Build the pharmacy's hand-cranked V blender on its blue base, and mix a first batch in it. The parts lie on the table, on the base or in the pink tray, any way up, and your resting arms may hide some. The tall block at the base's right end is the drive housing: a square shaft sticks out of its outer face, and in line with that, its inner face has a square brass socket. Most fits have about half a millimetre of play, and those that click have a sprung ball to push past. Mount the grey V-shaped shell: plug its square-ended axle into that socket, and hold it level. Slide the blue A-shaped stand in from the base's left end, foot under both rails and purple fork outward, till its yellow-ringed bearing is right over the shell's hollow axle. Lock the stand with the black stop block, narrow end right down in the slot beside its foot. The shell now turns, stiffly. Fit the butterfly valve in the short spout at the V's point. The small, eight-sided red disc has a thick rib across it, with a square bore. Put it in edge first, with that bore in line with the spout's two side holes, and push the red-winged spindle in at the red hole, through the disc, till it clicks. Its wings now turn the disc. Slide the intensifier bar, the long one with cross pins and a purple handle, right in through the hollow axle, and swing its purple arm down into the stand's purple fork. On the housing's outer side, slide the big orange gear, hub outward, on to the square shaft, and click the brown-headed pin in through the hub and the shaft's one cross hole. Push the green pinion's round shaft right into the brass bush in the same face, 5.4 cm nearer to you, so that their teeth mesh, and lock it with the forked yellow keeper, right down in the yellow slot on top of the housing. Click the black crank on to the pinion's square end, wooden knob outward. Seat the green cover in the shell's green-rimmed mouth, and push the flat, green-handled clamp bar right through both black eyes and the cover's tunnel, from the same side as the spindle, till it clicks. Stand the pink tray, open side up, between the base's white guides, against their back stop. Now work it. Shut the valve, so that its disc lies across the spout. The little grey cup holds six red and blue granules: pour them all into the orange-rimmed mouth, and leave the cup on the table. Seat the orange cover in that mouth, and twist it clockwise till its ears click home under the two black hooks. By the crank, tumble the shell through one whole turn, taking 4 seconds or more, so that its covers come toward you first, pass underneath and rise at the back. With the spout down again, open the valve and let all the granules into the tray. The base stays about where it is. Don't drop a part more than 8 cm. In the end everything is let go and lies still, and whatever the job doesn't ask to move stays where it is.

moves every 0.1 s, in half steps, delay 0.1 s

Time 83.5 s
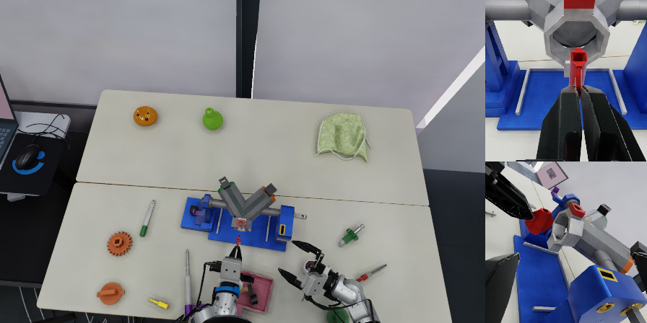C562 R528730306416509554538439570081e575717238 L497745314517524596598502482003e457753250

L504496501
L502496500
hold
hold
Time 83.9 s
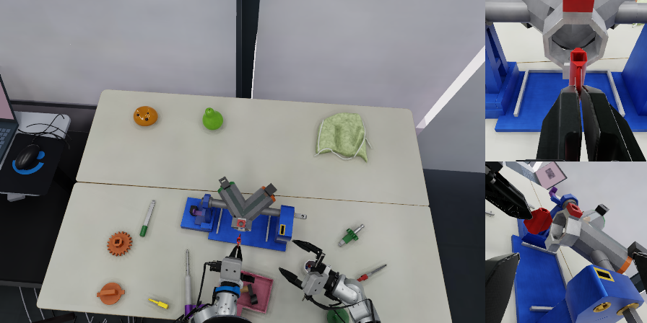C562 R528730306416509554538439569081e575716238 L498744314517523596598501482003e457753251

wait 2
L502500502
L502500502
L501500506
L501500506
L501500510
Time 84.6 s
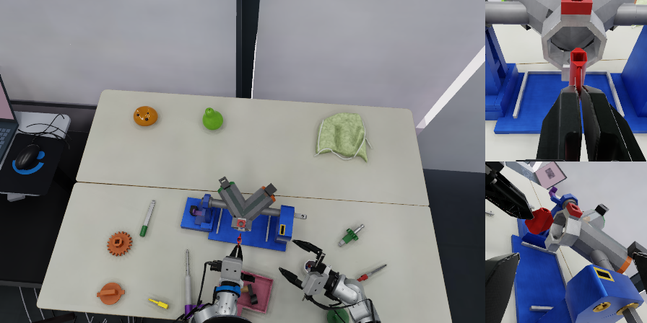C562 R528730306416509554538439569081e575716238 L498744314517522596598501482003e457753251

L500500512
L502500514
L502502512
L502502512500500500498
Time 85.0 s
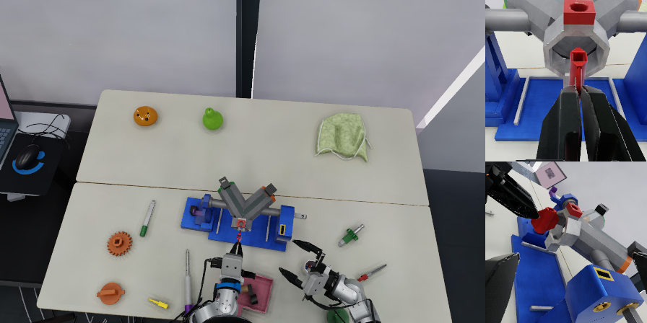C562 R528730306416509554538439569081e575716238 L498743317516522596599501483003e458753253

L502502512
L502500514
L502498514
L502498514
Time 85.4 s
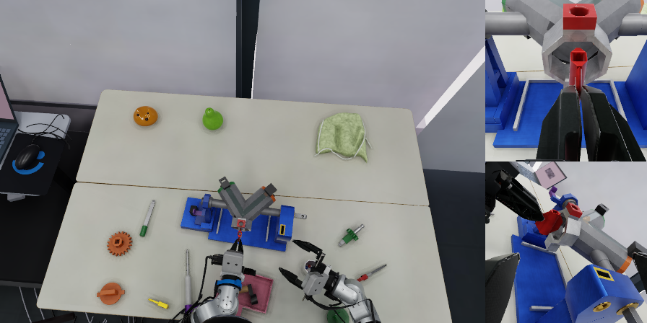C562 R528730306416509554538439569081e575716238 L498743319516521596599502483003e458753254

L502500514
L502502514
L502502516
L500500500500500500498
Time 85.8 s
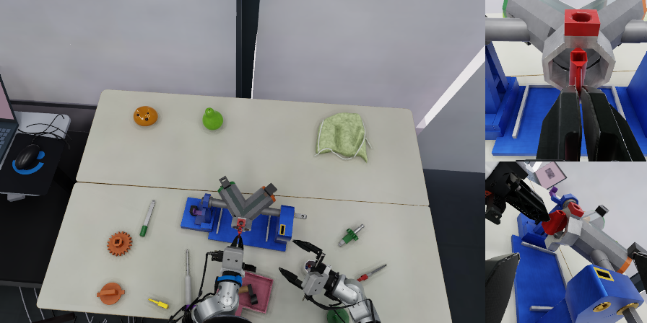C562 R528730306416509554538439569081e575716238 L499742321516521597599501484004e459752255

L500500500
L501496496
hold
hold
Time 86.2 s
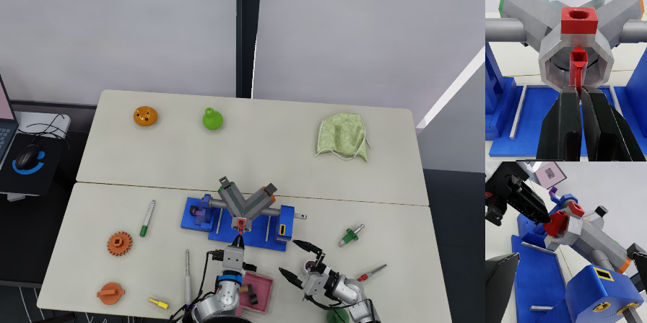C562 R528730306416509554538439569081e575716238 L499742321517521596598501483003e460752256

hold
L500496500484500502498
Re500500500 L500498500484500502498e524494518
Re500500500 L500502500488502500498e510494516
L498504500479502505498
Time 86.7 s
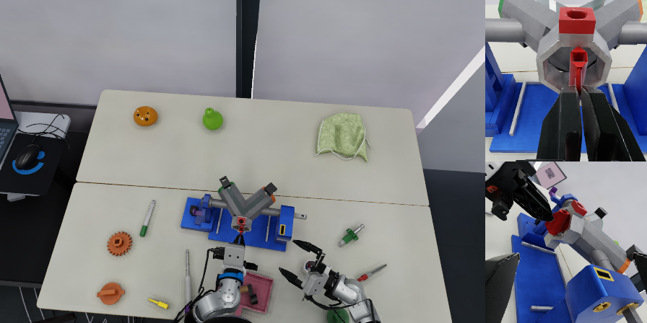C562 R528730306416509554538439569081e575716238 L499741321516527595599501483003e464751258

L501502506481500503498
L503502510486502502498
L498506514
L502506512
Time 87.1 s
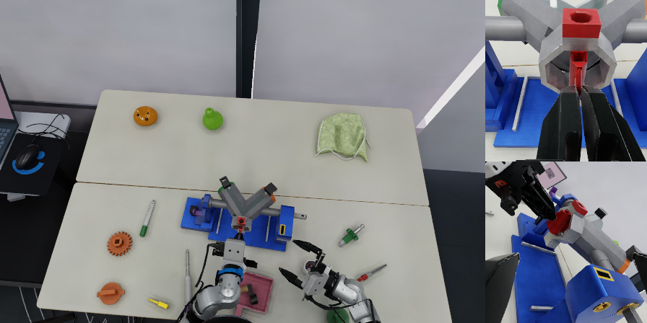C562 R528730306416509554538439569081e575716238 L499741322515534593599501484003e466750261

L504504513
L505504509
L503502505
L502502502
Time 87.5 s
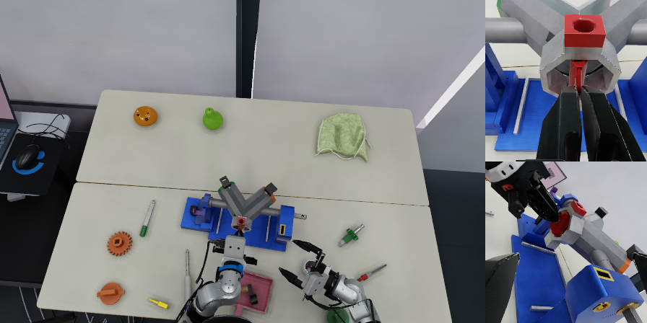C562 R528730306416509554538439569081e575716238 L499741324515535593599501484003e467750262

hold
hold
hold
R518510499496498487500
R518510499496498487500e504484499 Le499498506
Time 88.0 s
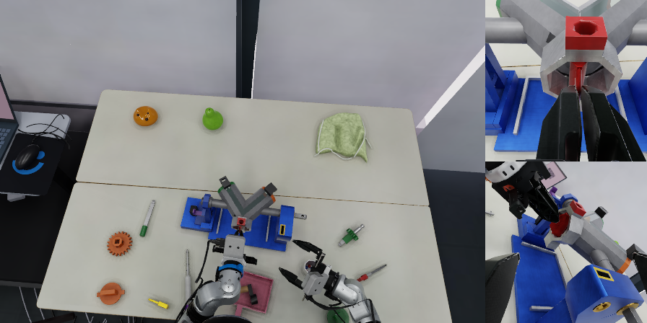C562 R529731306416511553536438570081e575715238 L499741324515535592599501484003e467749262

R533516497491498478500 L502500500496500501498
R552528491487496466500 L502500500
R545524494488496470500e504470503 Le505496509
R557530494487494462500 L502502500496500501498
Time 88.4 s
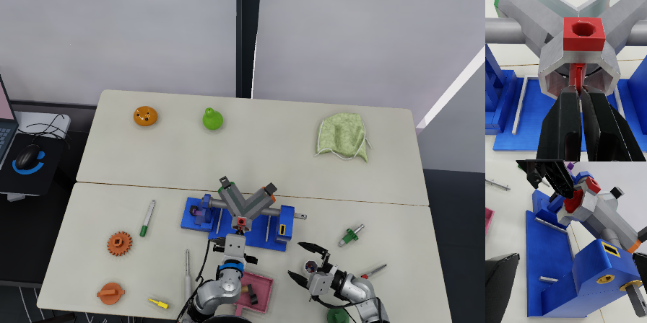C562 R536735305419530550523438575081e576710239 L499741324515536592599501483003e467749263

R580544489480490445460
R615564484471488421460
R632578479465488410461
R639582476461490405480
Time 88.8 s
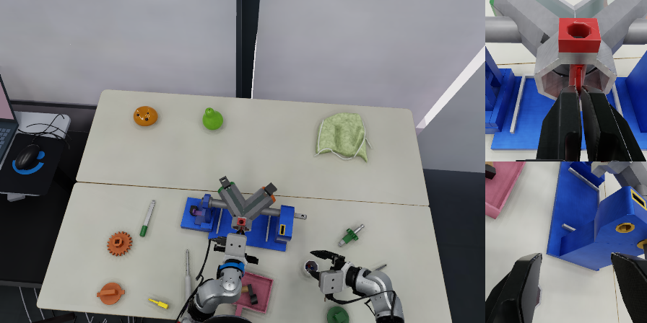C562 R550743303433564537493445583038e576706242 L500741324515538591599501483003e468749263

R637580475463492410492
R631574473464492414500
R615568472466492426500
R605558473469492433500
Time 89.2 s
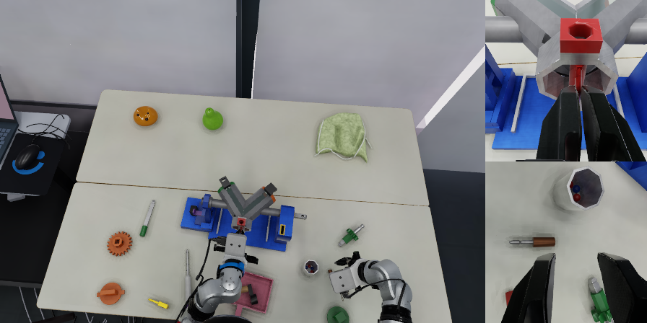C562 R570755300472594519465472589031e576707247 L500741324515538591599501483003e468749263

R588548476474494444500
R578540479479496448500
R563530483484496459500
R552524489486498468500
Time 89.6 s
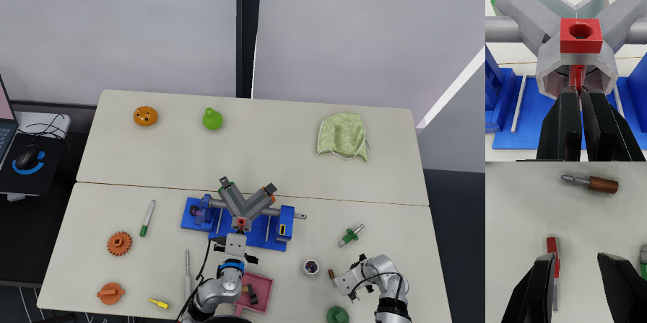C562 R583763297500600506456494590031e575709250 L500741324515538591599501483003e468749263

R531514494491498480500
R519508495494500489500
R511502495497500495500
R506500499
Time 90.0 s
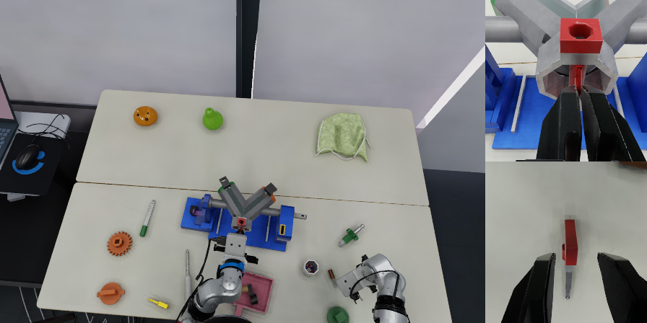C562 R586764296507600504455500590031e575709251 L500741324515538591599501483003e468749263

R504500499
R504502499
R504502499
hold
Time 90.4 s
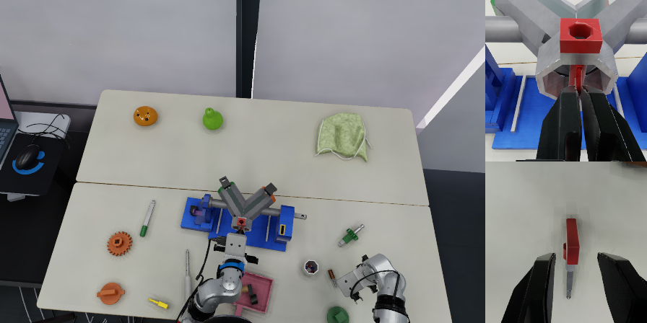C562 R587764296508600503456501590031e575709252 L500741324515538591599501483003e468749263

hold
hold
hold
R502520500
R506540499500500498500 L500498500498500502498
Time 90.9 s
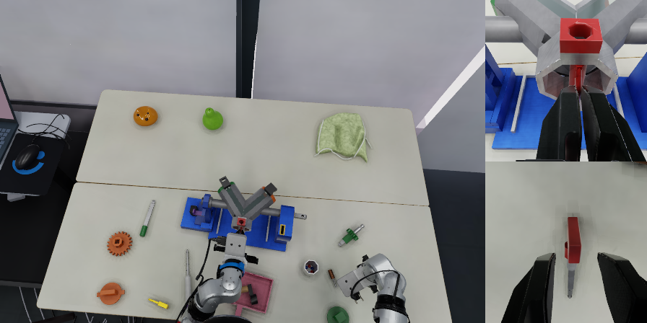C562 R587765296508600503455501590031e574710252 L500741324515538591599501483003e468749264

R506548499
R509544495
R508534497
R507528497
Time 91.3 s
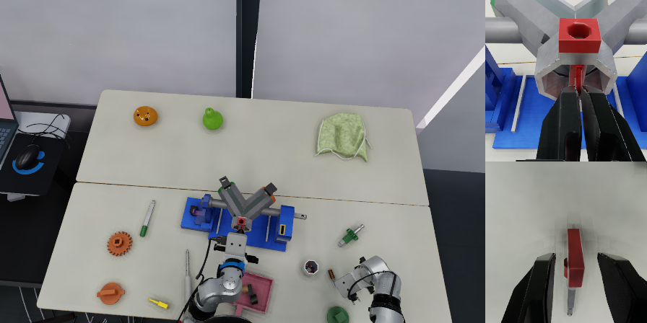C562 R587773296508600503455501590031e573713253 L500741324515539591599501483003e468748264

R505516497
R502506498
R502502498500500500470
R502502498500500500470
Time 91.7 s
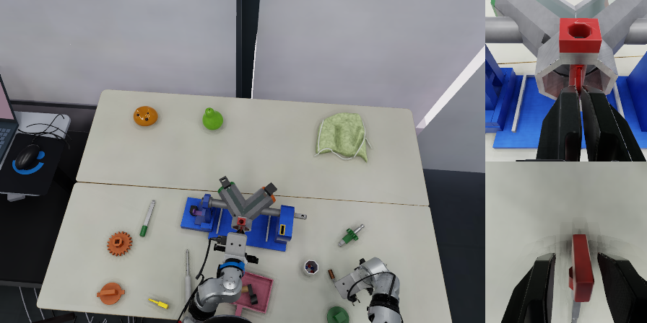C562 R588775296509600503456501590018e573714254 L500741324515539591599502483003e468748264

R500500498500500500483
R500500498500500500491
R500500498500500500491
R502500498498500500491
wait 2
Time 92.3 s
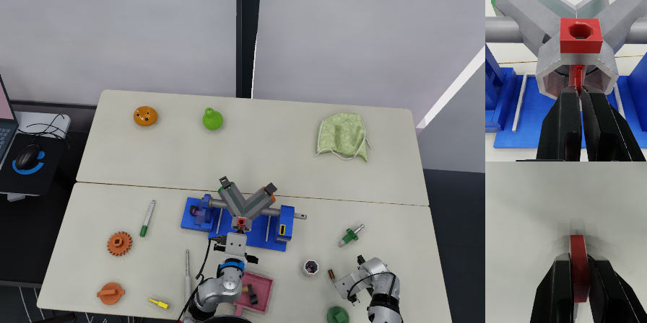C562 R588775296509600503456501590010e573714254 L500741324515539591599502483003e468748264

hold
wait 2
R498478500 L498500500
R498456498 L498500500498500500498
R482428499509504505491
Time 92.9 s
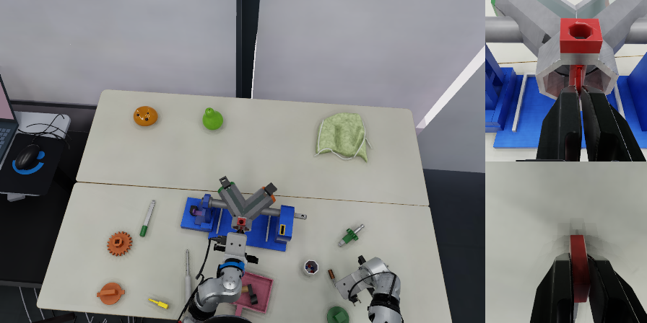C562 R589772295510600501455503589010e574712252 L500741324515539591599501483003e469748264

R465414503518508513491
R435406533531514525491
R410402566540518534491
R395404584542524543491
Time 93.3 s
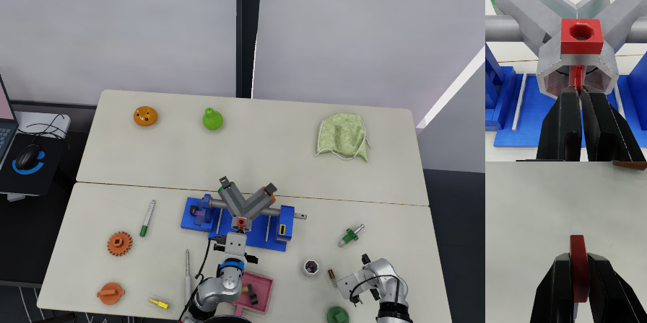C562 R579755300498599517464484592010e576705248 L500741324515540591599501483003e469748264

R395404584540526546491
R393402584535526552491
R394402578530524555491
R391404569524522558491 Le491498509
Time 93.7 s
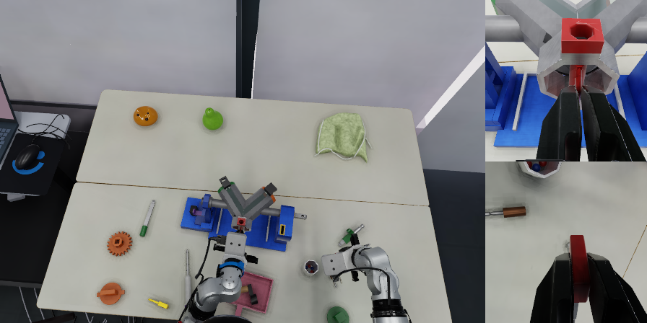C562 R563741313478591536483461590010e575704250 L499741324515540591599501483003e469748264

R392404561520520559491 Le491498509
R389402553513518563491
R388402546509516564491 L504502499
R386402536502510567491
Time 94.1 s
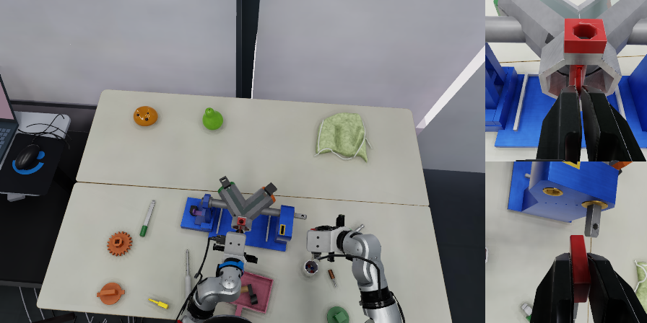C562 R544725323453574547509451587010e573706258 L499741324515540591599501484003e468748265

R383404528496506566491
R383408515488500567491
R382412507484496566491
R387422496479488560491
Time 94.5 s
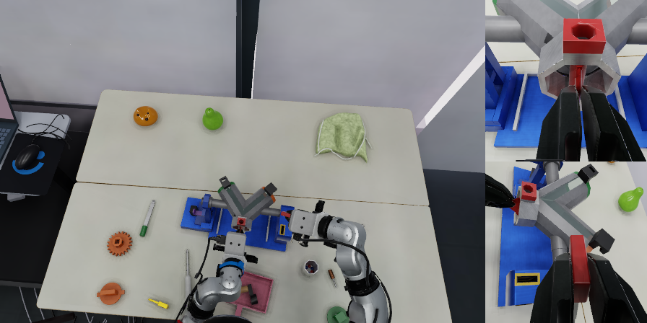C562 R523709327428553544526462589010e567707268 L499741324515540591599501484003e468748265

R395430489476484555491
R405446484475480547491
R414458481476478541491
R431482490479478531491
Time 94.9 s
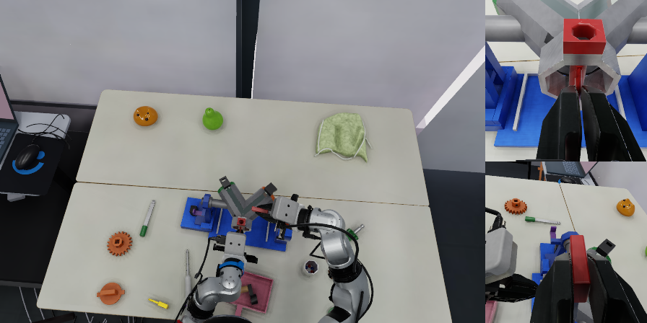C562 R505701325411535529524484596010e559708277 L499741324515540591599501484003e468748265

R442498496482478526491
R465512507490484517491
R478520511495488509491
R490512511499494504491
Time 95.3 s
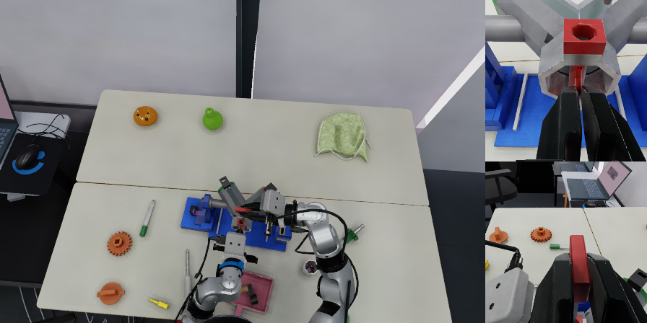C562 R497703326405526517516495599010e555710280 L499741324515540591599501484003e468748265

R493504505
R496496499
R494494497
R494494497
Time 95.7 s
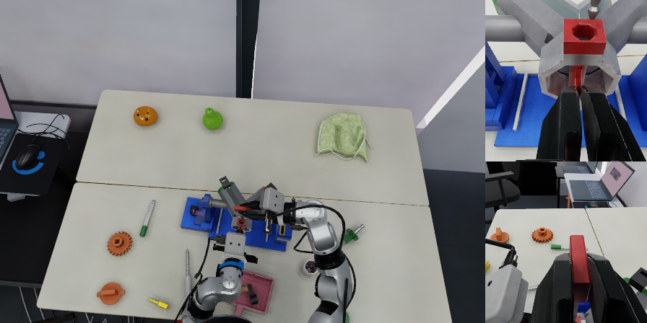C562 R497704327405526517516496599010e554710280 L499741324515540591599501484003e468748265

R494494497
R496494497
R496494497
R496496497
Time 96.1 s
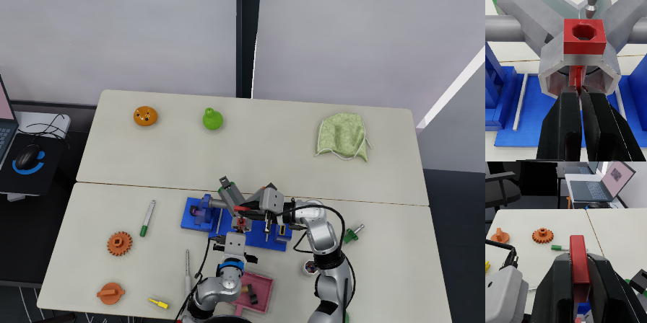C562 R497704327405526516515495599010e554710281 L499741324515540591599501484003e468748265

R498496498
hold
hold
hold
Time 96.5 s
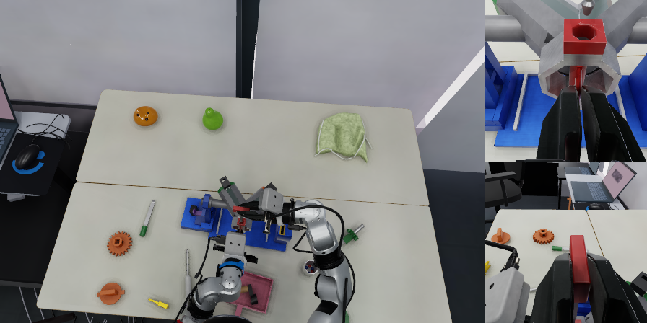C562 R497703326405526516515495599010e554711281 L499741324515540591599501484003e468748265

hold
R500510502
R500518502
R500522502
R500522502500502498491
R498514502
R498510502
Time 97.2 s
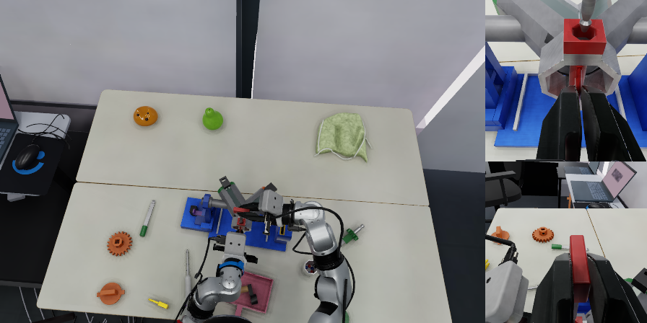C562 R497706326405526516515494599010e554712280 L499741324515540591599501484003e468748265

R500506502
R500506502
R500504500
R500504500
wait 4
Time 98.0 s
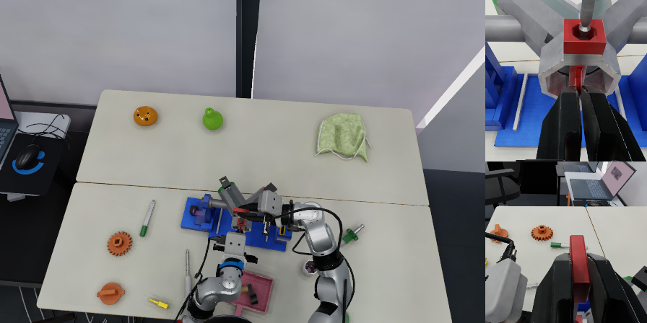C562 R497707327405526516516495599010e554713280 L499741324515540591599501484003e468748265

hold
R500500500
hold
R500506502
R500510502
R502514502
R502514502
R502514502
R500512502
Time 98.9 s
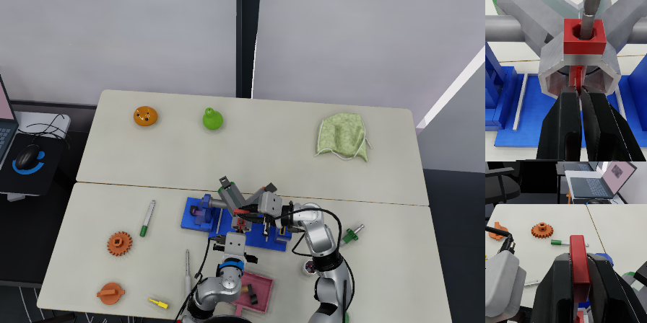C562 R497710327405526516516495599010e554714279 L499741324515540591599501484003e468748265

R500514502
R500514502
R500514502
R500514502
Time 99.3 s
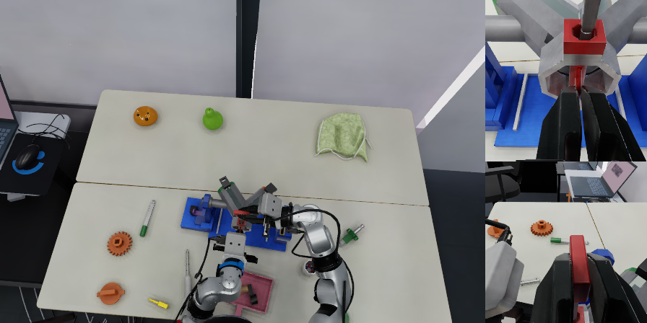C562 R497712327405526517516495599010e554716279 L499741324515540591599501484003e468748265

R500516502
R500516500
R500518500
R500516500
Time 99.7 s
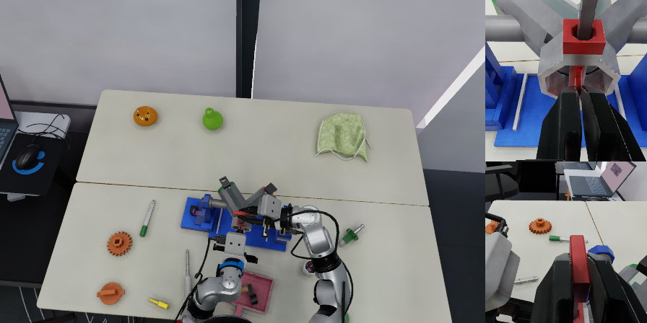C562 R497715327405526517516495599010e554717278 L499741324515540590599501483003e468748265

R500514500
R500514500
R500516502
R500516502
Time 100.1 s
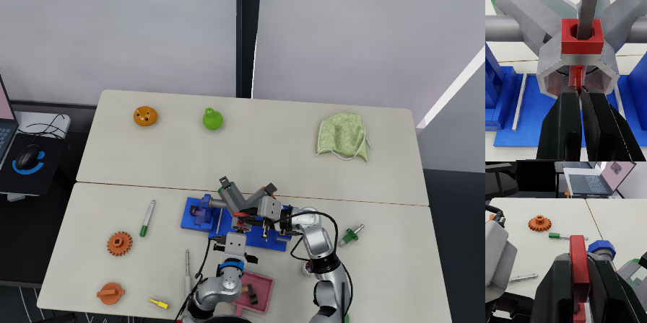C562 R497717328405526517516495598010e554718278 L499741324515540590599501483003e468748265

R500516502
R500514500
R500514500
R500514500
